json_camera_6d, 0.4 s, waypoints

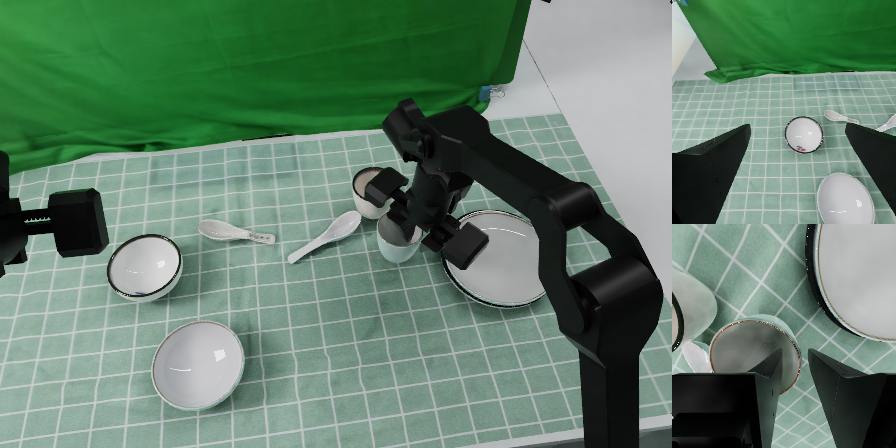R 125 28 820, -3 55 84, 73 58 -35, 23. L -325 -9 570, -10 -23 97, 99 -10 8, 86. Camera 758, 0 -57 -82
{"right": {"position": [0.125, 0.028, 0.820], "rotation": [0.679, -0.603, 0.419, 0.734, 0.580, -0.354], "gripper": 0.023}, "left": {"position": [-0.325, -0.009, 0.570], "rotation": [-0.082, -0.968, -0.239, 0.992, -0.103, 0.076], "gripper": 0.086}}

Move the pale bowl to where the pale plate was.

{"right": {"position": [0.193, 0.017, 0.750], "rotation": [0.491, -0.796, 0.353, 0.868, 0.480, -0.124], "gripper": 0.043}, "left": {"position": [-0.293, 0.086, 0.639], "rotation": [-0.109, -0.976, 0.191, 0.989, -0.126, -0.081], "gripper": 0.035}}
